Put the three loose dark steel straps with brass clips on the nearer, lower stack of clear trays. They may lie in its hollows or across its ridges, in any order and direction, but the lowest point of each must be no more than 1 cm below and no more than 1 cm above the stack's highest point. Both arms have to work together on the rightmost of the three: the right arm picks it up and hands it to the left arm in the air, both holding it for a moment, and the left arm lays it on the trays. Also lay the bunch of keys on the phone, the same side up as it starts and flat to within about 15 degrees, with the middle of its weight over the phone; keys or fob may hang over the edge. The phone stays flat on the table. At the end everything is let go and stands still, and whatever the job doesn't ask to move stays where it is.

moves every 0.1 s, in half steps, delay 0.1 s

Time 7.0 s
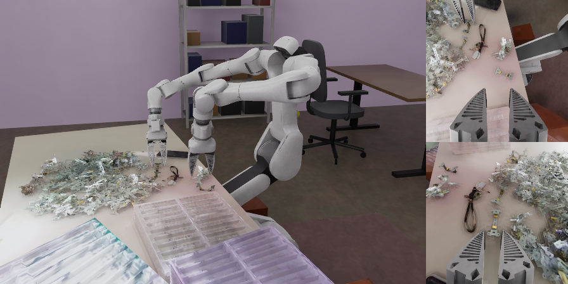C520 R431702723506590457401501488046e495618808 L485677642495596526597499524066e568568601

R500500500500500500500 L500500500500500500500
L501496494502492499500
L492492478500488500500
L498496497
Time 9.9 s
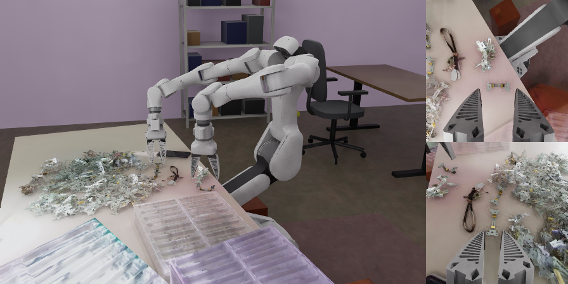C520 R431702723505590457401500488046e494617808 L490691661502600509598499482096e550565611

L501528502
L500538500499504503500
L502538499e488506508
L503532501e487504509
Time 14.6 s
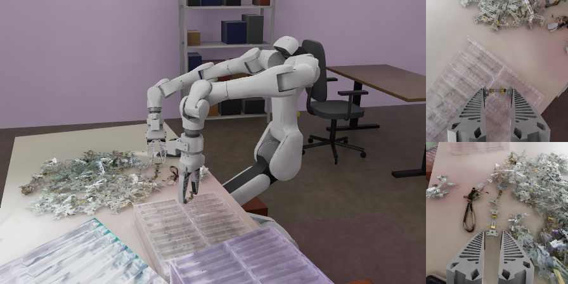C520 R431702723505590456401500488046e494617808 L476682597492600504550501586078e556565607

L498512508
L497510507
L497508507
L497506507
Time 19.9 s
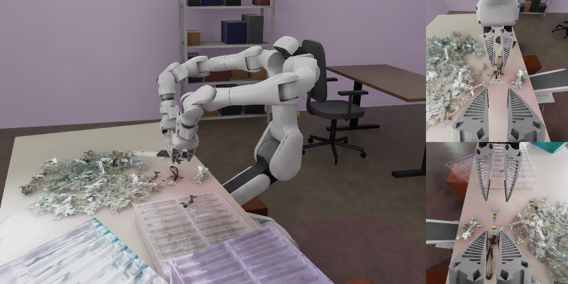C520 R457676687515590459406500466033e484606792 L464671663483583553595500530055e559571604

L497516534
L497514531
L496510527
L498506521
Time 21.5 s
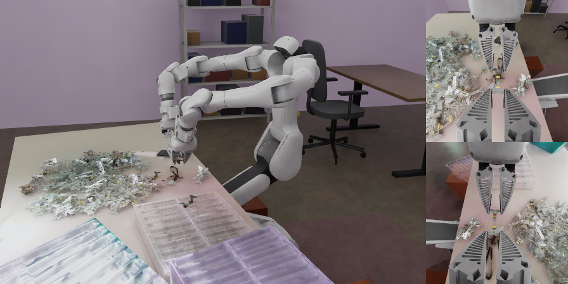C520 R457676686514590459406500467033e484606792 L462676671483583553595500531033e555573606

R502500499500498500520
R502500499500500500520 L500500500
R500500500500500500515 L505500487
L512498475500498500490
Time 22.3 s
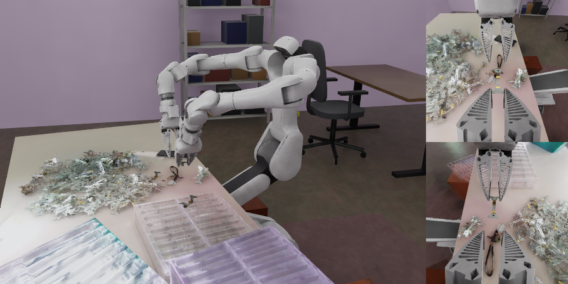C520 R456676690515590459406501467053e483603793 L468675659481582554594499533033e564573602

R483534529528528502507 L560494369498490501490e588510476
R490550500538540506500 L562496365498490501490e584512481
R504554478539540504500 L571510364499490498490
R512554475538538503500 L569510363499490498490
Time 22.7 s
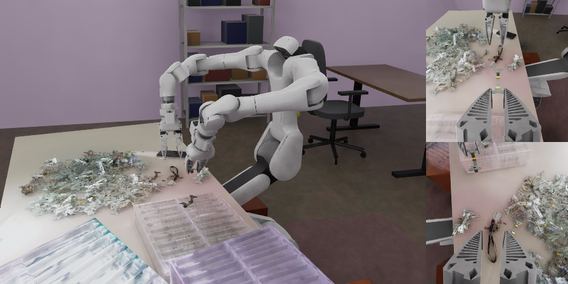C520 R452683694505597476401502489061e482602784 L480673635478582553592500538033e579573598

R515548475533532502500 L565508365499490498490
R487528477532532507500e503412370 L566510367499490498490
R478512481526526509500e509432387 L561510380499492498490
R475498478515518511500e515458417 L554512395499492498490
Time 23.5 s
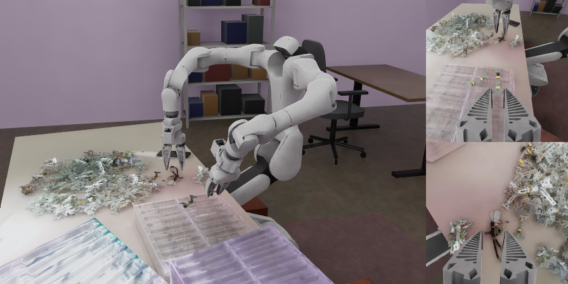C520 R455693689501600500401501514061e482590754 L498678596473582550588500547033e588576597

R496500501e497470499 L505530497
R487490492 L504524499
L504518499
L504516499
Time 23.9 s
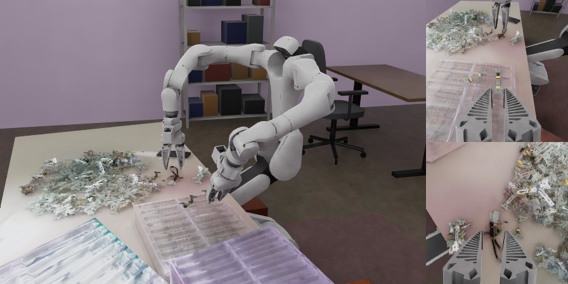C520 R454692689500600500401500514061e482586754 L499683596474582550589500546033e586578597

R504502502e499466498 L502512499
Re501460497 L502510499
R486490490 L502508499
L504506499e498492501
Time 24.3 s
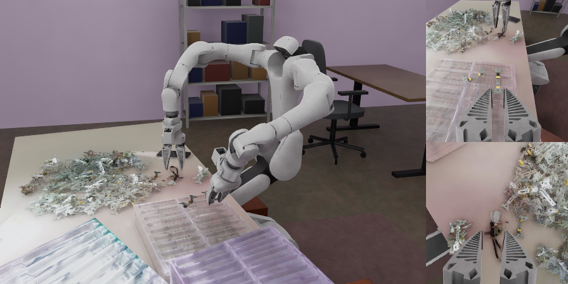C520 R454692689501600500401501514061e482583753 L499684596474582550589500546033e585578597

R502502503 L504504499e500490500
R502504503 L492492496
R501502502 L497496495
hold
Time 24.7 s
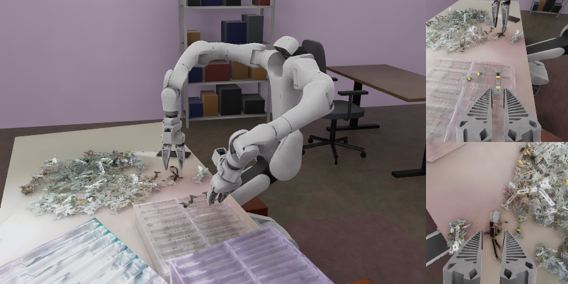C520 R454692689501600500401501514061e482582753 L499685596474582550588500547033e584578597

hold
hold
hold
hold
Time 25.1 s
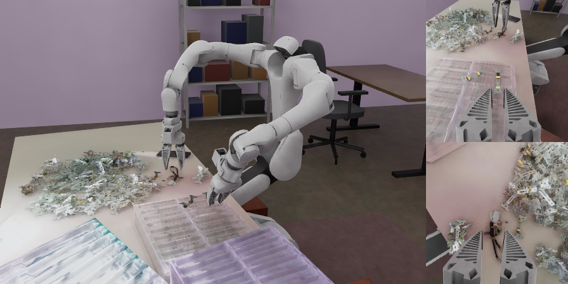C520 R454692689501600500401501514061e482582753 L499685596474582550588500547033e584578597

hold
R498508501
R497514499
R497528499
R498540501e504508492
R502542503e503506493
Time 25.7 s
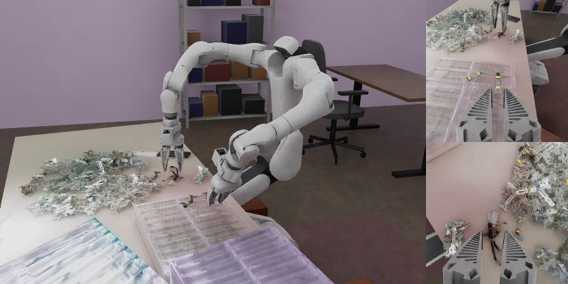C520 R453696689500600500401500515061e482583753 L499685596474582550588500547033e584578597

R503528493
R502522496
R506524501
R504518502
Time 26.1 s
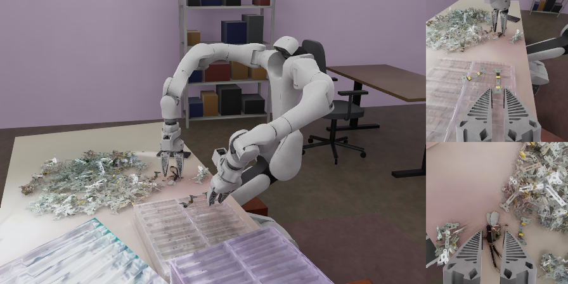C520 R453701689500600500401501514061e483585751 L499685596474582550588500547033e584578597

R502516503e502496496
R502514503e502492496
R500502493
R499500496
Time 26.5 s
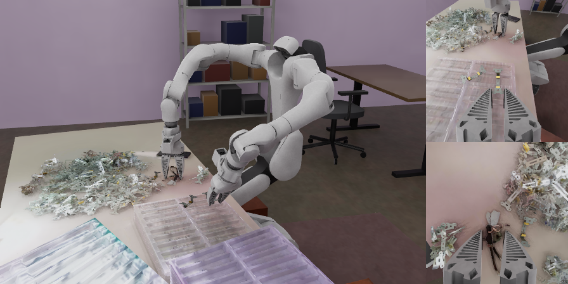C520 R453704689501600500401501514061e483585751 L499685596474582550588500547033e584578597

hold
hold
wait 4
R501500502501500502469 L500500500500498500525
R500500500500500500469 L500500500500500500525
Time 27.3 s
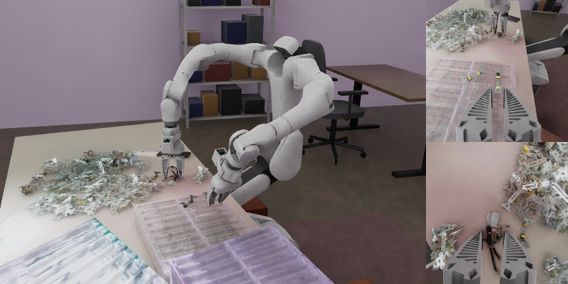C520 R453704689500600500401500514053e483585750 L499685596474582550588499547036e584578597

R504500499499500498485 L498500501500500500517
R504500499500500500487 L498498501
R502500499500500500488 L502486496
R502498499500500500487 L503474493
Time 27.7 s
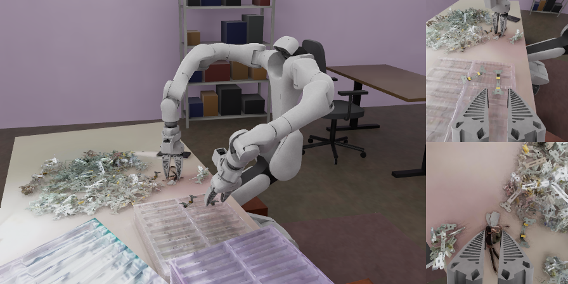C520 R453704689500600500401500514043e483584751 L500684596474582550588499547056e585577597

R502484499e501478497 L496454498500496500535
R500472500e499468498 L492440506500494500535
R496436501498496501490 L464456547497488499519e534468501
R497414507 L439482584496480498500e528474502
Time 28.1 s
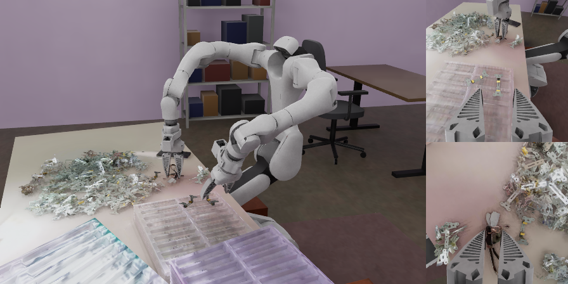C520 R454700689501600500401501514043e483580752 L498677597473582550587498550089e588574597

R493424561501476502490 L418482603496478501500
R495446605501456502490 L422490609497478499500
R494470633498448501490 L426498614499478498500
R496480632497448499490e500450648 L424500615498478497500
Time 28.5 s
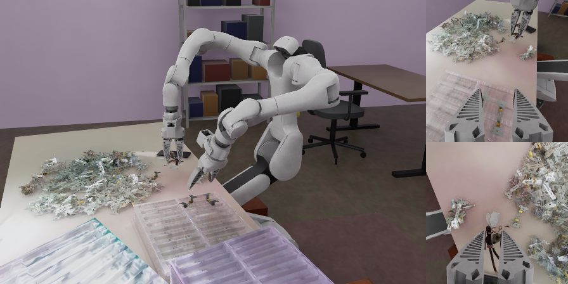C520 R453689705500600502400500492043e481566766 L483675617466584543577499564090e590571597

R499486632496446498490e514466648 L427506616498478497500
R502492634496448498490 L428510618498480497500
R503488629496446498490 L431518615497480495500
R500486624496446498490 L431524615497480495500e402524519
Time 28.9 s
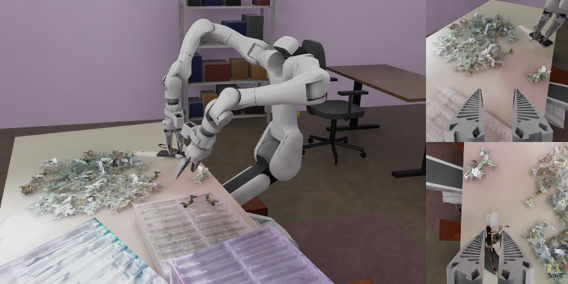C520 R452689735500600503411501454043e484558793 L467676639460584535564499576090e577569599

R499492605494454499490e550506616 L433528619498480494500e396538528
R501500589494460499490e547526604 L446546622499478491500
R504526555496476498490 L441540618497478492500
R503542522496488498490 L432530620498480494500
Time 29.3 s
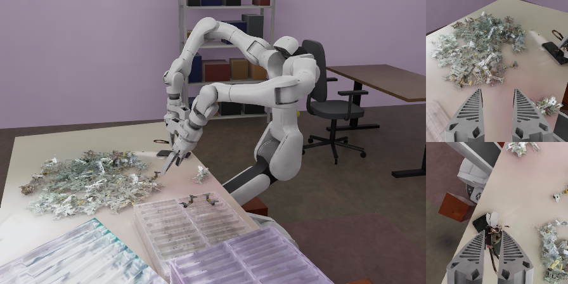C520 R452689757500600502431501428043e493559813 L451679661456586526550499587090e557574606

R500544507e497540514 L432528612499482496500
R503542505e497544514 L432526610498482497500e407550581
R503532501 L445532589499484498500e429550573
R502524503 L469550572501488494500
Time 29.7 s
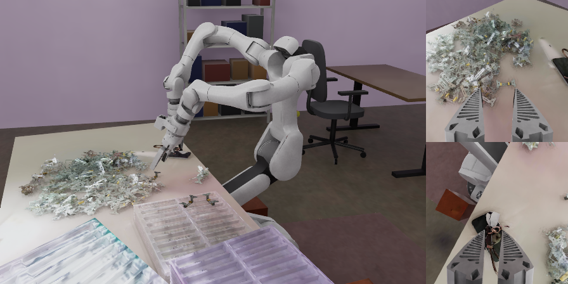C520 R452697759501600501434501425043e493565816 L437684680454587518537500593090e538581619

R496514498 L477538545501490497500
R493512497 L483524529500494500500
R493508497e502520506 L496514515
R495506496e504520509 L499506506
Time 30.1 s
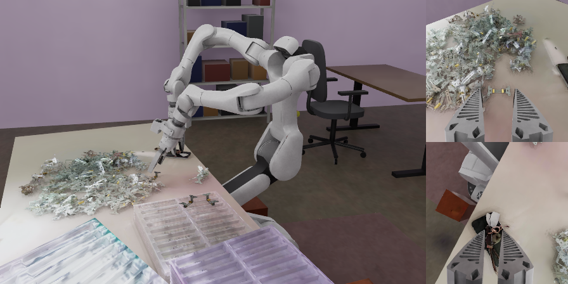C520 R452700759501600501434501425043e492567816 L433690688455588515531500595090e531586628

R502506499
hold
hold
hold
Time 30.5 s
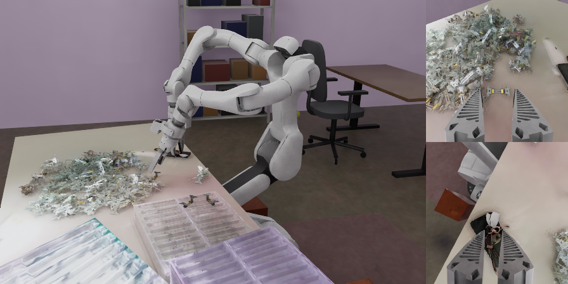C520 R452700759501600501433501425043e493569817 L432690689455588515531500595090e531586628

hold
hold
hold
R500500500500500500524 L498506501
R500500500500500500524 L499514503
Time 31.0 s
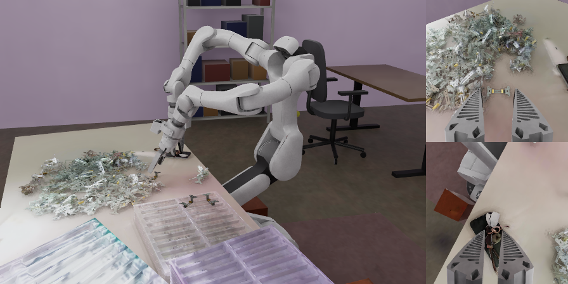C520 R452700759501600501433501425046e493569817 L432691689455588515531500595090e530586628

R500500500500500500518 L498526504
R500498500 L495534503
R500488500 L495534503
R500478500 L495528503
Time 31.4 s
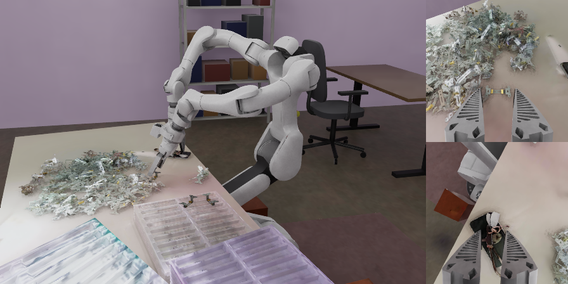C520 R452700759501600501433501425065e493569818 L432696689455588515531500595090e530588630

R496452501e516494520 L494522502
R494434502e521490524 L494518502
R483424504 L496512501
R480418509 L496508501
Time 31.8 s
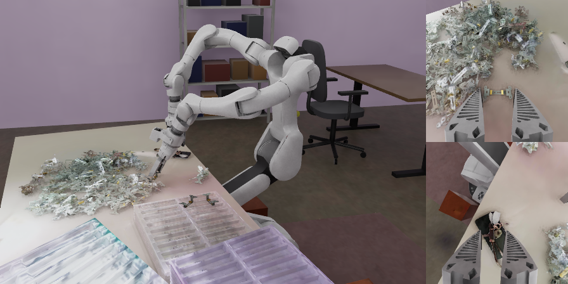C520 R452691760502600501433502425065e495568820 L431700690455588515531500595090e529590631

R480436506 L497506499
R486458507 L497506499
R496482505 L497504499
R499494503
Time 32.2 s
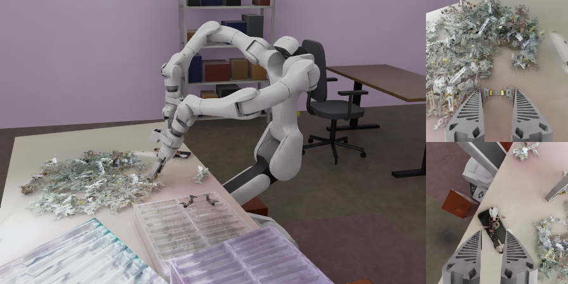C520 R449681761500600501434501425065e498565823 L431702690455588515531499595090e529591632

hold
hold
hold
hold
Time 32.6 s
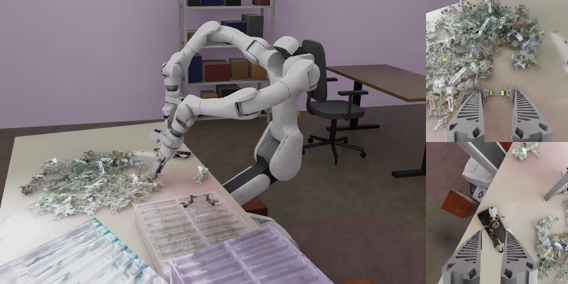C520 R449680761500600501434501425065e498565823 L431702690455588515531500595090e529591632

hold
hold
hold
L500500500500500500477
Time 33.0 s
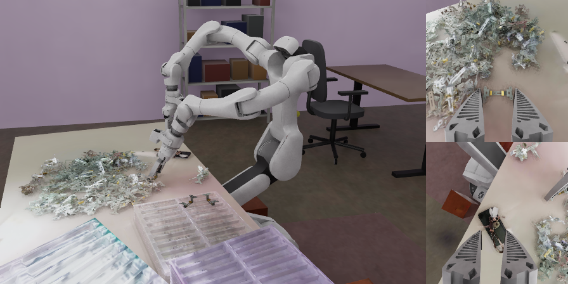C520 R449680761501600501433501425065e498565823 L431702690455588515531500595090e529591632

L500500500500500500477
L500500500500500500488
L500498500500500500488
L500498500500500500488
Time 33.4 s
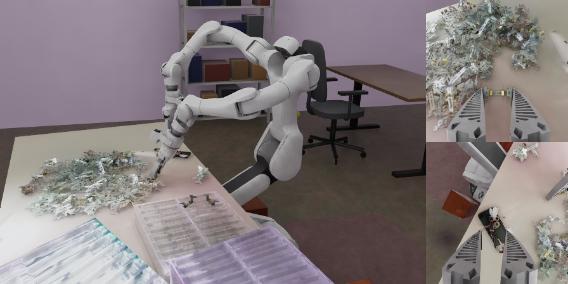C520 R449680761501600501433501425065e498565823 L431702690455588515531500595080e529591632

hold
L500486500
L500474500
L502444499
L503422498
L511412459500492500490
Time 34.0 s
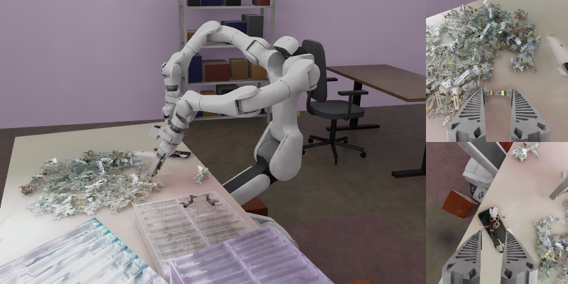C520 R449680761501600501433501425065e498565823 L431695689455588515531500595080e530588630

L519416422500488500490
L527434387500484500490e556484430
L530448375500480500490e563492430
L540472368499478498490
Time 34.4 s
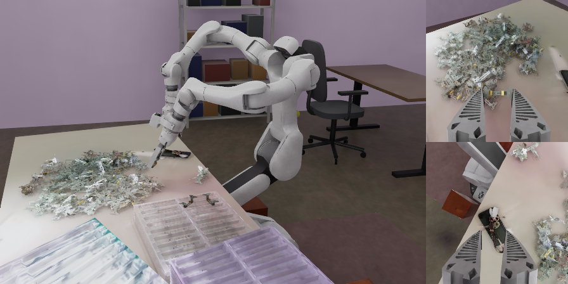C520 R449680761501600501433501425065e498565823 L434679674453588511522499598080e538582620

L540474368499480498490
L536478366499480498490
L535482364500478500490
L536490366500478500490
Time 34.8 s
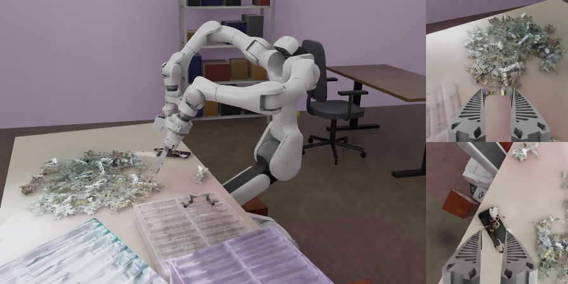C520 R449680761501600501433501425065e498565823 L441674647452588503507500600080e551580609

L539498369502480499490
L540502368502480499490
L537502360500480500490
L537502363499480498490
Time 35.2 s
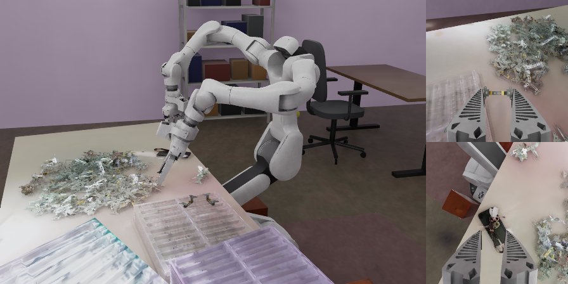C520 R449680761501600501433501425065e498565823 L448674621452588498494499600080e563578602

L536502369499480498490
L529504390500482500490e535508491
L526508407500484500490e529510492
L527534440501490497490
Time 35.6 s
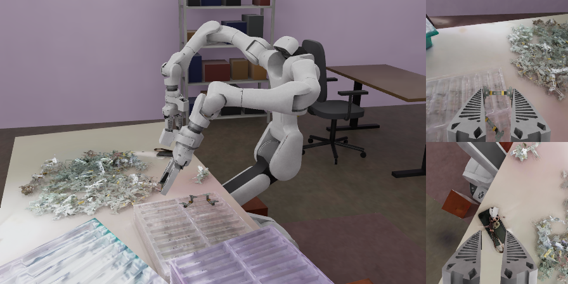C520 R449680761501600501433501425065e498565823 L453673597452588491481499598080e570578600

L517540461
L508536483
L504532492
L502524499
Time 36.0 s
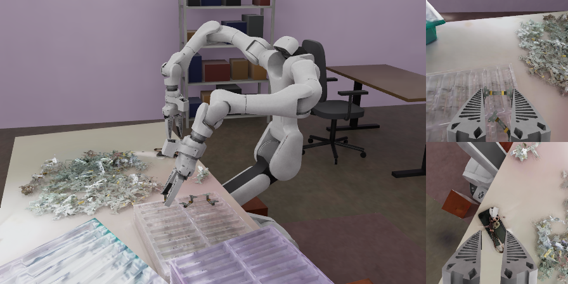C520 R449680761501600501433501425065e498565823 L456680591454588490478500598080e572580599

L502520499
L500514500
L500510500
L500508500
